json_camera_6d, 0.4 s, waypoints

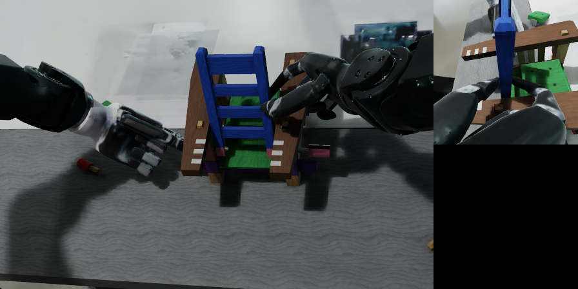R 62 -54 761, -72 39 57, 23 -65 73, 14, tips 3 93 172, 5 132 183, -7 91 119, -28 92 121, -46 95 119. L -36 7 843, 93 27 -25, 24 7 97, 27, tips 14 104 164, 16 155 170, 22 103 108, 41 105 108, 58 110 105. Camera 720, -19 -61 -77
{"right": {"position": [0.062, -0.054, 0.761], "rotation": [-0.658, -0.653, -0.375, 0.226, -0.646, 0.729], "gripper": 0.014, "thumb": [0.003, 0.093, 0.172], "index": [0.005, 0.132, 0.183], "middle": [-0.007, 0.091, 0.119], "ring": [-0.028, 0.092, 0.121], "little": [-0.046, 0.095, 0.119]}, "left": {"position": [-0.036, 0.007, 0.843], "rotation": [-0.274, 0.962, 0.002, 0.244, 0.068, 0.967], "gripper": 0.027, "thumb": [0.014, 0.104, 0.164], "index": [0.016, 0.155, 0.170], "middle": [0.022, 0.103, 0.108], "ring": [0.041, 0.105, 0.108], "little": [0.058, 0.110, 0.105]}}

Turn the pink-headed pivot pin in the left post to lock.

{"right": {"position": [0.062, -0.054, 0.761], "rotation": [-0.658, -0.653, -0.375, 0.226, -0.646, 0.729], "gripper": 0.000, "thumb": [0.003, 0.093, 0.172], "index": [0.005, 0.131, 0.183], "middle": [-0.007, 0.091, 0.119], "ring": [-0.028, 0.092, 0.121], "little": [-0.046, 0.095, 0.119]}, "left": {"position": [-0.031, 0.007, 0.842], "rotation": [-0.276, 0.961, 0.009, 0.241, 0.060, 0.969], "gripper": 0.033, "thumb": [0.014, 0.104, 0.164], "index": [0.016, 0.155, 0.170], "middle": [0.022, 0.103, 0.108], "ring": [0.041, 0.105, 0.108], "little": [0.058, 0.110, 0.105]}}
